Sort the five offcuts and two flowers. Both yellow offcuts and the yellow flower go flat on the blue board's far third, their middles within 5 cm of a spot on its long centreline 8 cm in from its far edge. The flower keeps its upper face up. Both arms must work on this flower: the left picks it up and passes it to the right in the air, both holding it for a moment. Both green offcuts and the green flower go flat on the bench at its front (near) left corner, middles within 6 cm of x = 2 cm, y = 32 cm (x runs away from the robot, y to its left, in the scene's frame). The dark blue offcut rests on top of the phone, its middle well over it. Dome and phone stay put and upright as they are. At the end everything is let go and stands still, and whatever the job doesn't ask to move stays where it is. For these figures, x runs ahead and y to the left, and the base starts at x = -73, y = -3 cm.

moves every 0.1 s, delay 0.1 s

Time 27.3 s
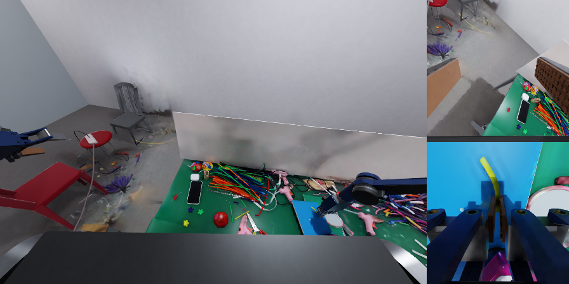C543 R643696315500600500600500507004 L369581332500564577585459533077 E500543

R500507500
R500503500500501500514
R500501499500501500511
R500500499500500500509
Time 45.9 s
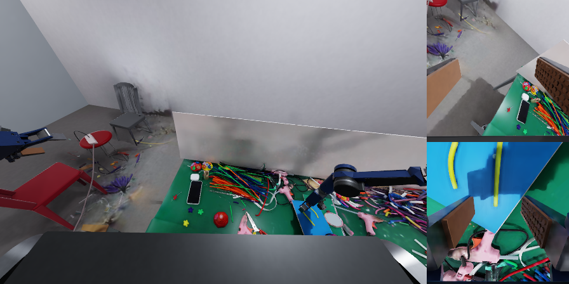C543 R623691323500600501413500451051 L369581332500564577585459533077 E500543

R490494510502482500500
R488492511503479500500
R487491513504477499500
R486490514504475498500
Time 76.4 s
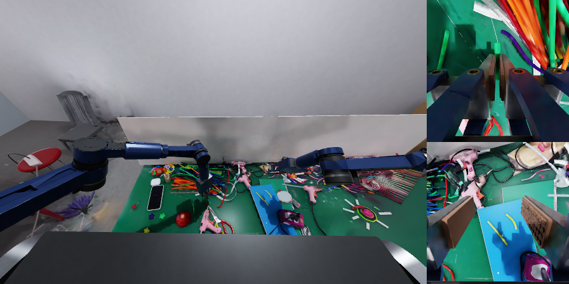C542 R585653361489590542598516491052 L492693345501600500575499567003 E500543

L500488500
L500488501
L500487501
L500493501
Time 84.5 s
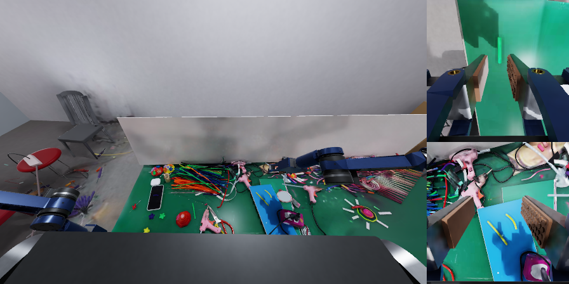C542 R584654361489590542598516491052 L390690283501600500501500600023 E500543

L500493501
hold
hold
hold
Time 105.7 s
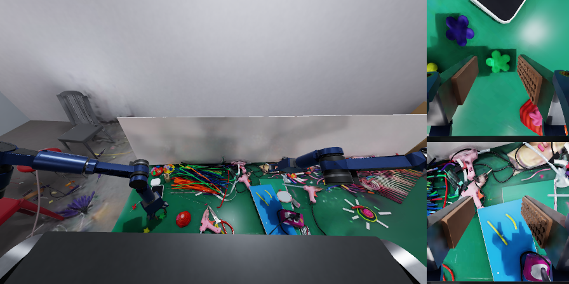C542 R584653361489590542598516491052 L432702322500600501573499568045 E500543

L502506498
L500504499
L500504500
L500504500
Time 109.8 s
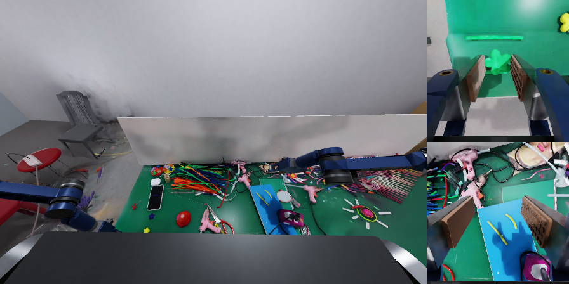C542 R584654361489590542598516491052 L390692292501600500600499499029 E500543

hold
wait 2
L500506500
L500512499
L500514500
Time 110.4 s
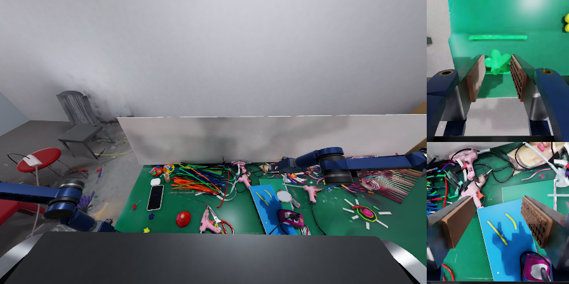C542 R584654361489590542598516491052 L389693292501600500600499499029 E500543

L501513500
L500513499
L500513499
L500508499
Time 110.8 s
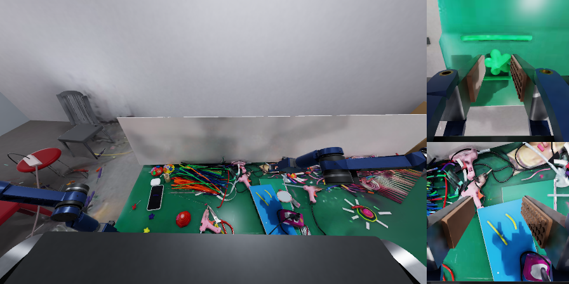C542 R584654361489590542598516491052 L389699292501600500600499499029 E500543

L501507499
L500509500
L500507500
L500505500
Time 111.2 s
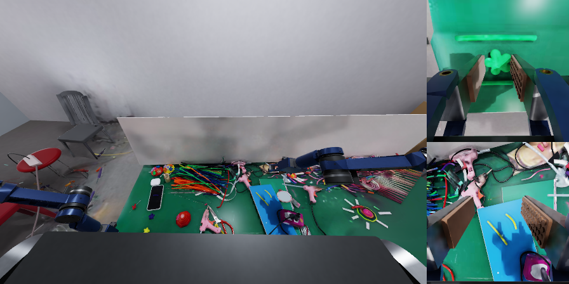C542 R584654361489590542598516491052 L389702292501600500600499499029 E500543

L500506500
L500504500500500500514
L500501500500500500511
L500500500500500500508
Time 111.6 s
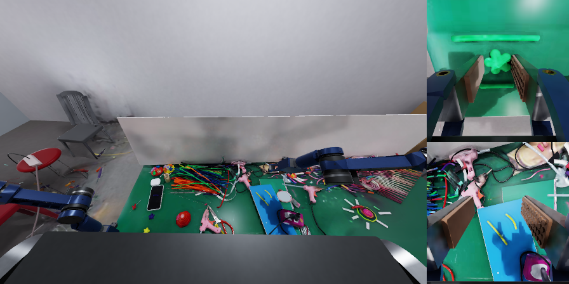C542 R584654361489590542598516491052 L389704292501600500600499499035 E500543

hold
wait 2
L500495500
L500490500
L501489500
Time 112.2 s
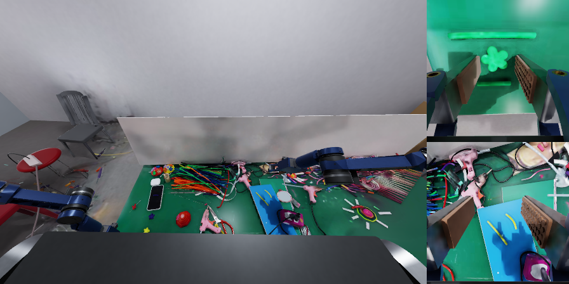C542 R584654361489590542598516491052 L390703291501600500600499499040 E500543

L499488501
L499488500500500500505
L499489501500500500505
L500494501
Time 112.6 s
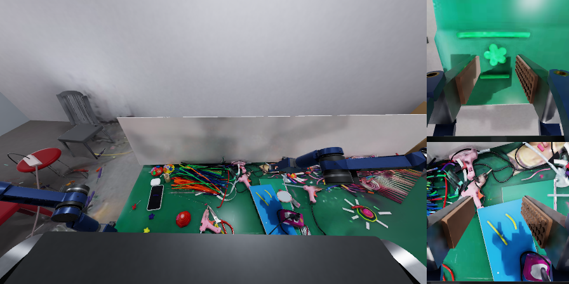C542 R584654361489590542598516491052 L390698291501600500600499499042 E500543

hold
hold
hold
L501500501500498500500
L505500503500495500500
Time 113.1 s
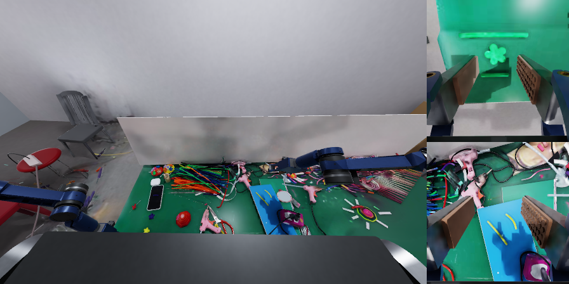C542 R584654361489590542598516491052 L390697292501600500600499499043 E500543

L511501505500491500500
L515501508500486500500
L521500510500483499500
L523499511500482499500
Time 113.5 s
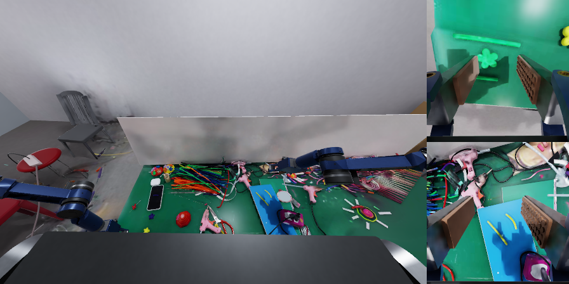C542 R584654361489590542598516491052 L394697294501600500599499516043 E500543

L525499511500480500500
L526498512500479500500
L527497511500480500500
L526497510500480500500
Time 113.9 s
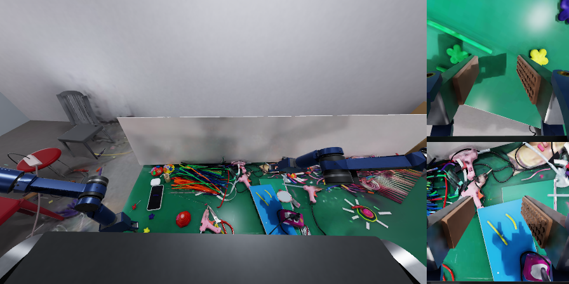C542 R584654361489590542598516491052 L404696299501600500588499547043 E500543

L525496509500482499500
L521496508500484500500
L517496506500487500500
L514497505501491500500
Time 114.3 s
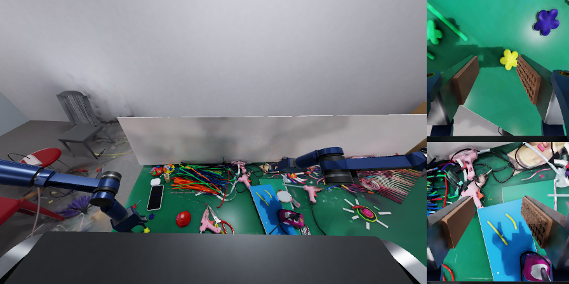C542 R584654361489590542598516491052 L414695302501600500573500569043 E500543

L508498503501494500500
L503499501
hold
hold
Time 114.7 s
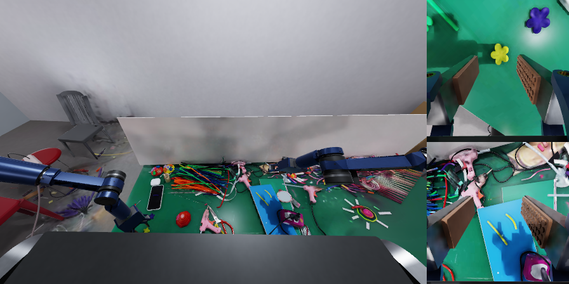C542 R584654361489590542598516491052 L417694303501600500568499573043 E500543

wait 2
L501503500
L501506501
L500507501500499501500
L500505500
L500505500499499500500
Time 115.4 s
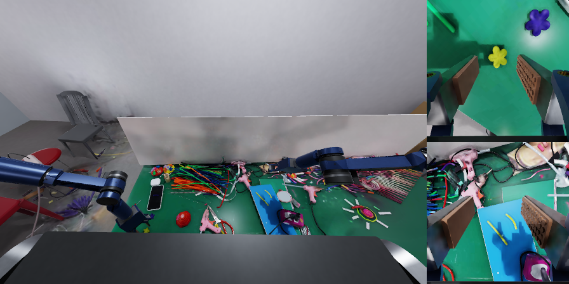C542 R584654361489590542598516491052 L417696304500600501567499574043 E500543

L500505501
L500504501
L500504500
L500503500500499500500
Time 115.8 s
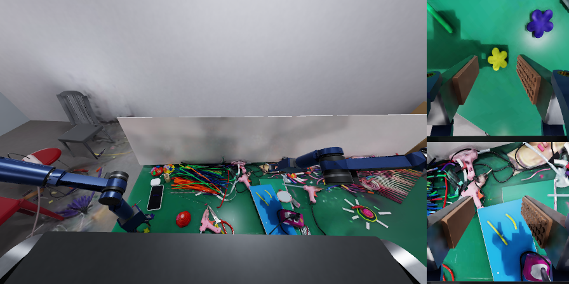C542 R584654361489590542598516491052 L417698304500600500566500575043 E500543

L500503500
L500502500
L500502500
L500503500
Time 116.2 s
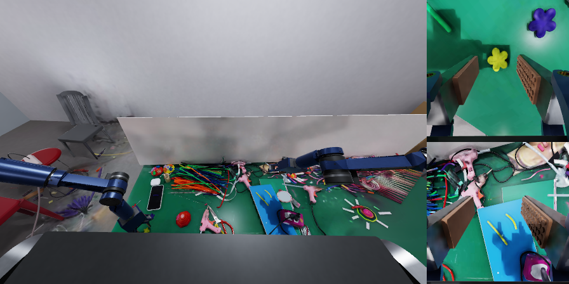C542 R584654361489590542598516491052 L417699304500600500566500575043 E500543

L500503500
L500502500
L500502500
L500502500
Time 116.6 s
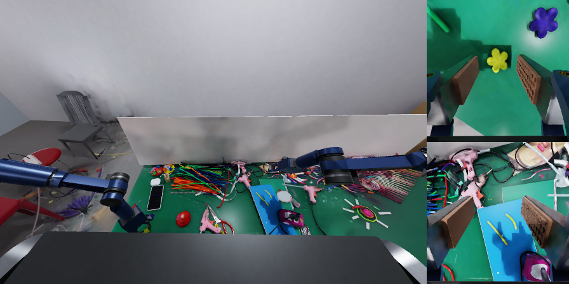C542 R584654361489590542598516491052 L417700304500600500566500575043 E500543

L500502500
L500503500
L500503500500499500500
L500502500
